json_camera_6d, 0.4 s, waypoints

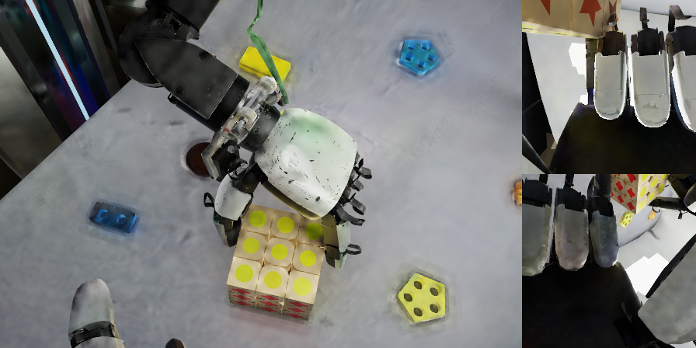R -111 134 547, 23 -82 53, -43 -57 -70, 96, tips 38 133 71, 41 7 80, 26 76 7, 41 75 -8, 54 72 -21. L 25 72 670, -16 97 20, 98 18 -10, 89, tips 40 -128 71, 40 -12 76, 25 -71 7, 30 -78 -18, 51 -69 -22. Camera 705, 0 -40 -92
{"right": {"position": [-0.111, 0.134, 0.547], "rotation": [-0.872, 0.062, 0.485, -0.429, -0.572, -0.699], "gripper": 0.096, "thumb": [0.038, 0.133, 0.071], "index": [0.041, 0.007, 0.080], "middle": [0.026, 0.076, 0.007], "ring": [0.041, 0.075, -0.008], "little": [0.054, 0.072, -0.021]}, "left": {"position": [0.025, 0.072, 0.670], "rotation": [0.134, -0.181, 0.974, 0.978, 0.182, -0.101], "gripper": 0.089, "thumb": [0.040, -0.128, 0.071], "index": [0.040, -0.012, 0.076], "middle": [0.025, -0.071, 0.007], "ring": [0.030, -0.078, -0.018], "little": [0.051, -0.069, -0.022]}}

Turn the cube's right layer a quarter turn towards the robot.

{"right": {"position": [-0.107, 0.132, 0.561], "rotation": [-0.917, -0.101, 0.386, -0.276, -0.538, -0.796], "gripper": 0.096, "thumb": [0.038, 0.133, 0.071], "index": [0.041, 0.007, 0.080], "middle": [0.026, 0.076, 0.007], "ring": [0.041, 0.075, -0.008], "little": [0.054, 0.072, -0.021]}, "left": {"position": [0.015, 0.058, 0.641], "rotation": [0.156, -0.185, 0.970, 0.966, 0.233, -0.111], "gripper": 0.065, "thumb": [0.040, -0.128, 0.071], "index": [0.040, -0.012, 0.076], "middle": [0.025, -0.071, 0.007], "ring": [0.030, -0.078, -0.018], "little": [0.051, -0.069, -0.022]}}
